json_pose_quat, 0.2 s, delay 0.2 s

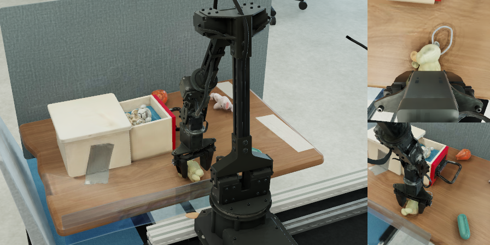R 218 -2 25, 2 -1 -100, 18 -98 1, 47. Camera -651 341 725, 79 -29 -53, -34 -94 1
{"arm": {"position": [0.218, -0.002, 0.025], "rotation": [0.004, 0.996, 0.092, 0.009], "gripper": 0.047}}

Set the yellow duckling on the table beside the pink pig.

{"arm": {"position": [0.217, -0.002, 0.017], "rotation": [0.003, 0.996, 0.092, 0.004], "gripper": 0.040}}
